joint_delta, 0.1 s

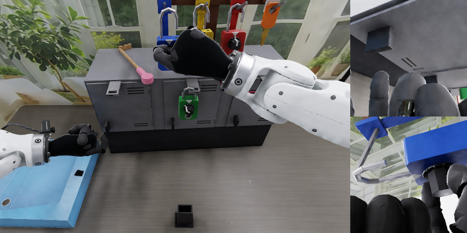R joints -11 -35 7 -108 -80 8 -21, 507 4 485, 80 44 -41, 4 -71 -70, 20, tips -31 -139 197, -20 -157 192, -16 -120 109, -5 -119 103, 9 -115 89. L joints 59 -22 -38 -89 131 13 46, 506 248 199, 86 6 -50, 7 -100 0, 31, tips -36 152 179, -20 182 176, -9 140 101, 4 137 77, 16 137 66. Camera 78 -9 697, 73 0 -69, 0 -100 0

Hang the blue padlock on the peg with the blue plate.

R527487515500522475531480t500500500i500500500r500500500l500500500 L500500500500500500500498t500500500i500500500l500500500
